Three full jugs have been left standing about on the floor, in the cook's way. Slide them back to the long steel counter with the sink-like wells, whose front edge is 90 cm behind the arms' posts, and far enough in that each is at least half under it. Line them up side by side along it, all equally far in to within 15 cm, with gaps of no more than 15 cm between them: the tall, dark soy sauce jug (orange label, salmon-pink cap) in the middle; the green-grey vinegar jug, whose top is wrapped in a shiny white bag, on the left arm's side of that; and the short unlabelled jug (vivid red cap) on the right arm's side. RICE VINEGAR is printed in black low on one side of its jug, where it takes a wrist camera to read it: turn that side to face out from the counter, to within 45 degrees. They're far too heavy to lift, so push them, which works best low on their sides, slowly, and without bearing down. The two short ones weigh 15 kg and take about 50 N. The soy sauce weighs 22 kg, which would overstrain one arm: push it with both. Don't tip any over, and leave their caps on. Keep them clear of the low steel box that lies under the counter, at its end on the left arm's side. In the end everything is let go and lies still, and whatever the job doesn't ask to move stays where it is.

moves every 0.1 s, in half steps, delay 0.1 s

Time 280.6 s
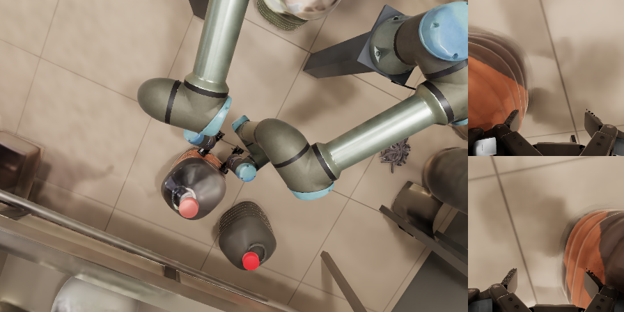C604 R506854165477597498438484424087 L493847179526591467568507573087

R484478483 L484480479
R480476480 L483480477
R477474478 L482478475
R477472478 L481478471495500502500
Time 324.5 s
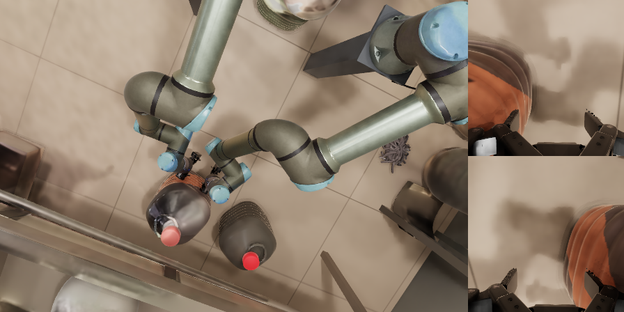C604 R482852142480598496446485417087 L467848153525592469560511579087

L504496514
L504500514
R498486496 L490488492
R494474492501500502500 L483478486
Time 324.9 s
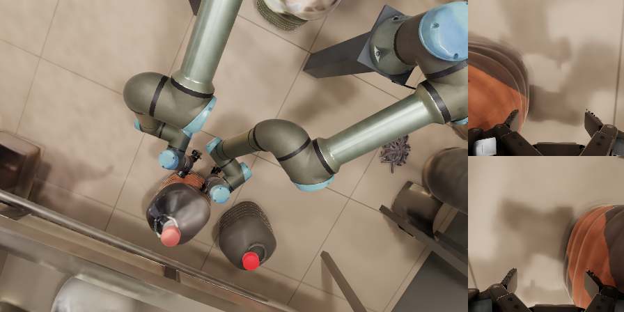C604 R482852142480598496446486417087 L467847154525592468560511579087

R490470487 L483478488
R490478487 L490486492
R488482488 L495492494
R486478484 L494490492
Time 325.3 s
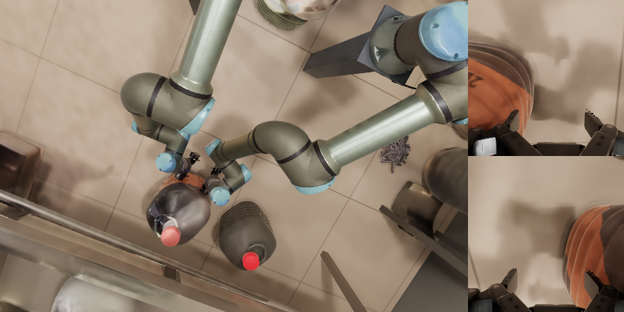C604 R482849141480598497446487417087 L465845153525592469560511579087

R485476482 L491488489
R482472480 L489486485496500502500
R481470478 L488484483
R479468477 L487480482
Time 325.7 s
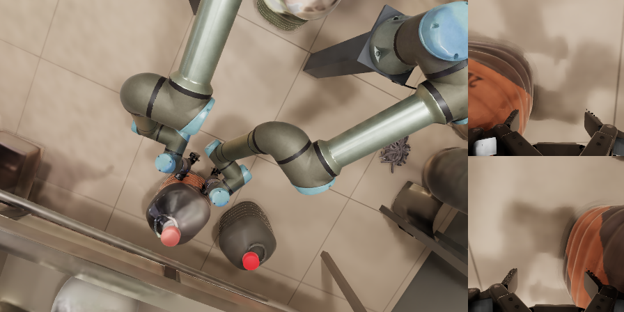C604 R482849141481598498446488417087 L465844153525592469560510579086

R472460473495498504500 L487480482
R477464473 L484478479
R460448461494498505500 L484478479
R470456467 L482476475
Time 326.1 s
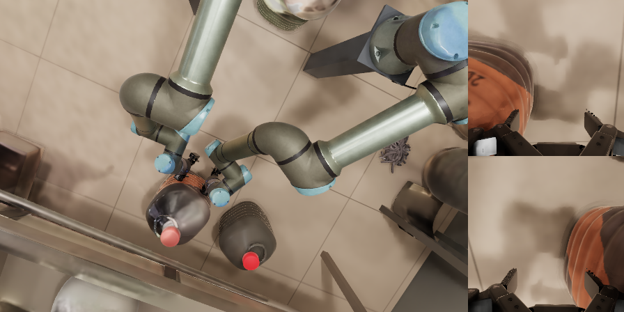C604 R482848141481598498446488417087 L464843152525592469560510580086

R471458469495500504500 L486478478
R469456466 L482472471
R467454466496500506500 L482474475
R500500500500500500500 L500500500500500500500
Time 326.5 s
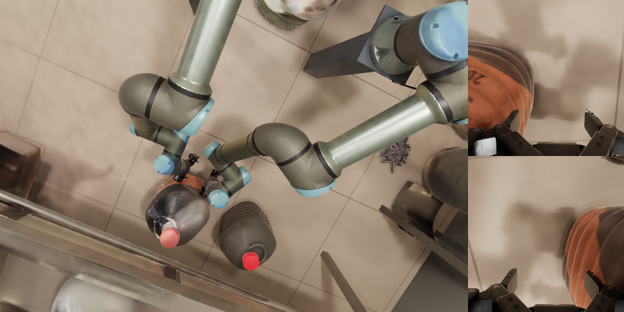C604 R482847141482598498446489416088 L464842152525592469560510579087

R500500500500500500500 L500500500
R503504503 L505504511
R507506506 L502504504
L505508511
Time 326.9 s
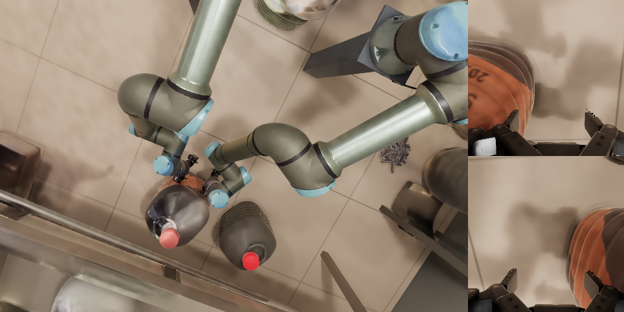C604 R483847141482598498446489416087 L464841152525592469560511579087

R497510508499494503500 L500512509500494500500
R491518515495490504500 L497522519500490500500
R488524521494486505500 L496532526500486500500
R492522517495490504500 L498530521500490500500
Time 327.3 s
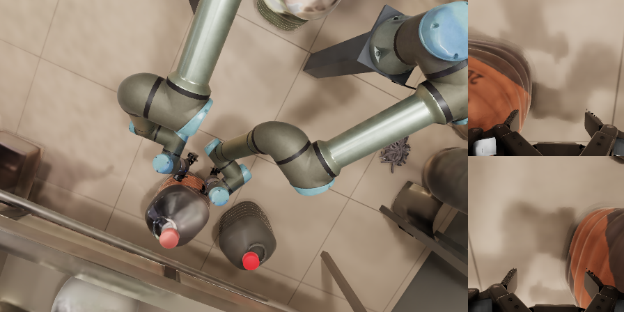C604 R481849143480598495451486414087 L463844154526592470556511582087

R493522514499494503500 L499534513500494500500
R492524510 L498538510
R490522511 L498538510
R491512500 L495522502
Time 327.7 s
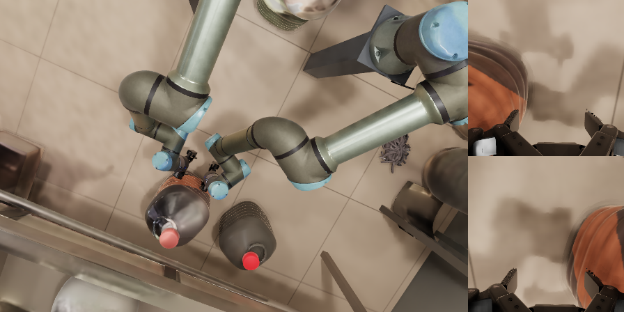C604 R479853145479598494453485413087 L463849155527592470553512584087

R493504490 L493510494
R490490483 L491498489
R493484484 L491492491
R492482486 L493490494
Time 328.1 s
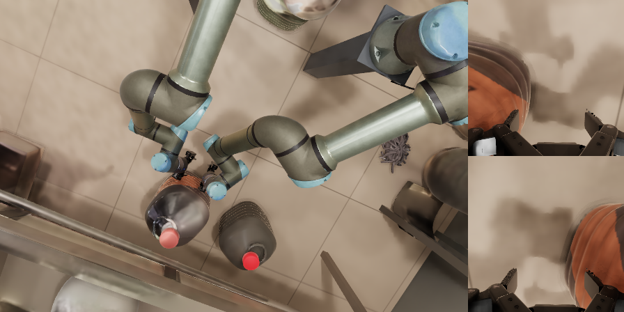C604 R478852143480598494453485413087 L461849153527592471553511584087

R490482487 L491486491
R491484489 L495492494
R491484491 L493490490
R491484489 L492488488
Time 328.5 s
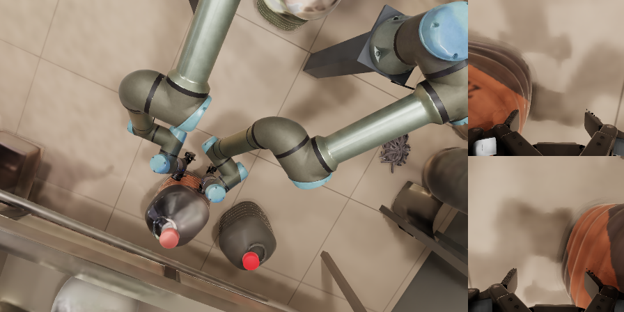C604 R477851142480598495453486413087 L461848153527592471553510584087

R490480487 L489484485
R489478485 L486478480
R487474482 L486478478
R500500500500500500500 L500500500500500500500
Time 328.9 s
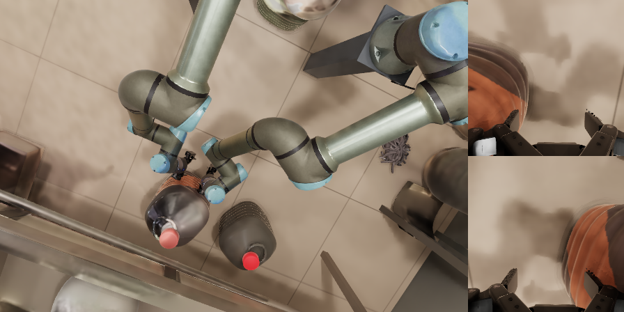C604 R478849141481598495453487413087 L461847153528592472553510584087

R500500500 L500500500
R502504505 L504504509
L502504504
L505508511
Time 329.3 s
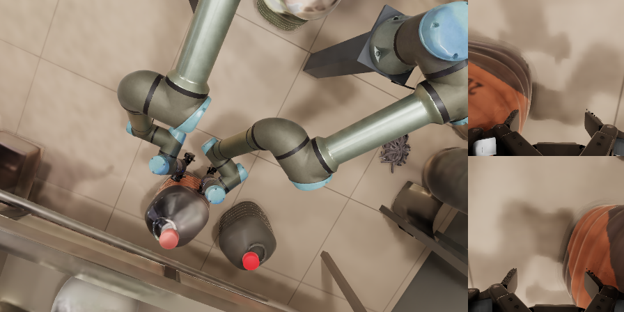C604 R478850142481598495453487413087 L461847153528592471553510584087

R497496497 L502504504
R490482493 L495492494498500501500
R484472490497498503500 L489482485496498502500
R486472489 L488480483
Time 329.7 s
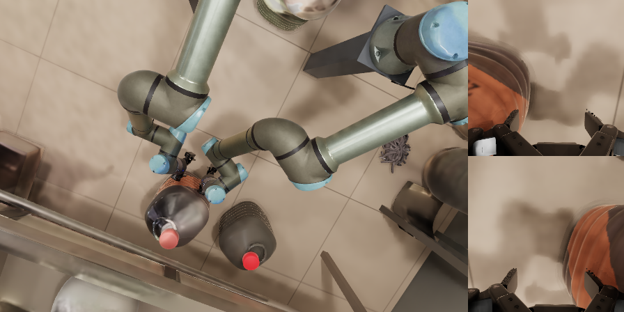C604 R477848141480598495453486413087 L460846152527592471553511584087

R489482490 L490482487
R489482490 L492484486
R487480486 L489482485
R486476484 L487482482
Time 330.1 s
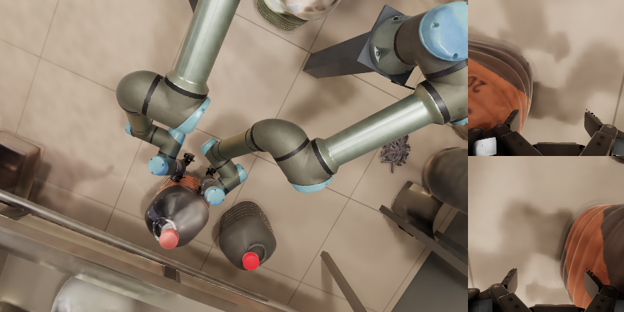C604 R477847141481598495454486412087 L460845152528592472552510585087

R485474481 L486478480
R484470479 L486476478
R482472480 L487476475
R475460469 L486474473
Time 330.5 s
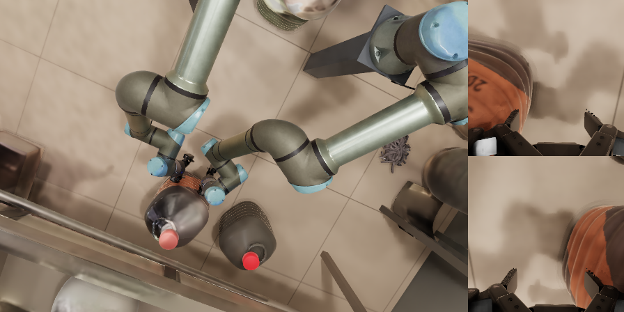C604 R477846141481598495454486412087 L460844152528592472552509585086

R481464473 L483472472
R475460469 L477464460495500504500
R479462468 L480468465
R500500500500500500500 L500500500500500500500
